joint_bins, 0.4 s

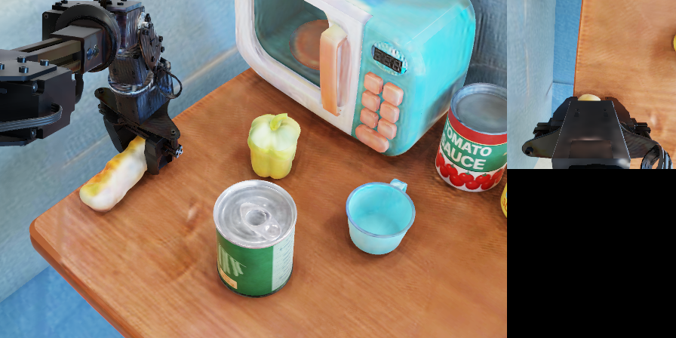R joints 31 34 -4 1 59 24, 345 206 18, 1 1 -100, 9 -100 -1, 30. Camera 40 -208 589, 48 42 -77, 66 -75 0

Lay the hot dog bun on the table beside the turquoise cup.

128 120 122 126 145 160 0
